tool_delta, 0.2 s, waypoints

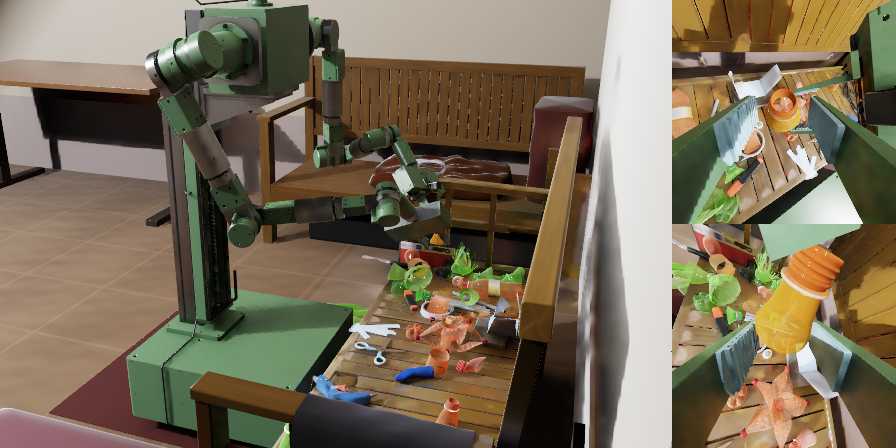R 266 671 1703, 52 67 53, 85 -39 -34, 45. L 272 622 1748, 38 66 -65, -65 -30 -69, 47. Base. Camera 916, 0 34 94, 100 0 0

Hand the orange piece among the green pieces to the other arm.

R500500500500500500496 L500500505500500500499 B500500500
